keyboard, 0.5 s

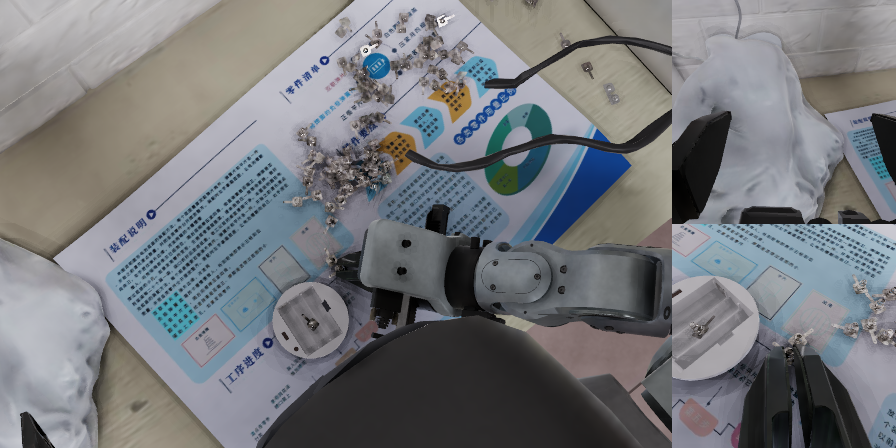R 12 703 100, -80 58 15, 19 1 98, 4. L -233 544 -43, -40 32 86, 91 0 42, 82. Camera 717, 0 98 19, 100 0 0

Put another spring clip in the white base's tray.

R> a7 r19 s14 q2 x4
